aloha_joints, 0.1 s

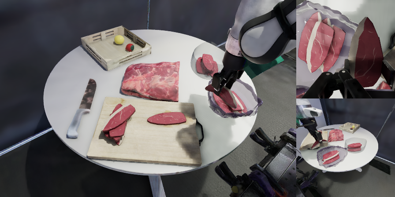R joints 2 7 -7 -147 0 154 2, 453 -46 136, 0 -2 -100, 9 100 -2, 56. Camera 227 501 606, 54 -46 -71, -62 -78 3
[0.027, 0.115, -0.120, -2.561, -0.001, 2.693, 0.028, 0.63]

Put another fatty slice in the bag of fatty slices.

[-0.021, 0.131, -0.168, -2.537, 0.062, 2.676, 0.111, 0.30]
